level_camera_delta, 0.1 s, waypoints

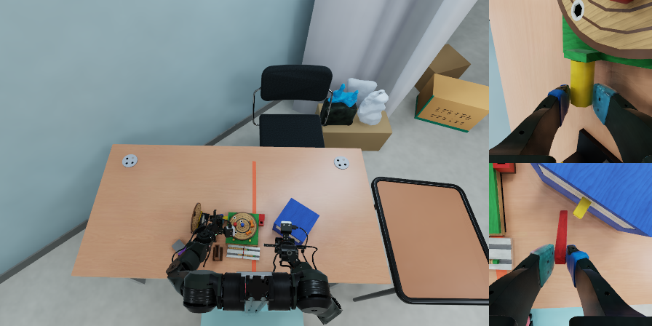R 160 1189 306, 4 90 44, 100 -1 -7, 9. L -117 1289 447, 29 62 73, -4 77 -64, 18. Camera 1320, 0 86 51, 100 0 0

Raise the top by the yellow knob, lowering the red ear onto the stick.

R500500500500500501491 L500474491500500499482
